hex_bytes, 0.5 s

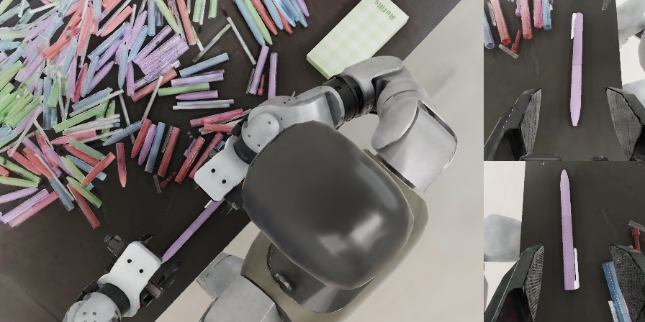R -44 1000 108, -51 69 -51, -70 0 71, 50. L -112 1002 33, 49 64 59, 78 -2 -63, 50. Camera 1057, 0 99 16, 100 0 0

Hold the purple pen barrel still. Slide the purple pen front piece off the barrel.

8317EC8598397EA7C96547FF80D83A7C37F284464A
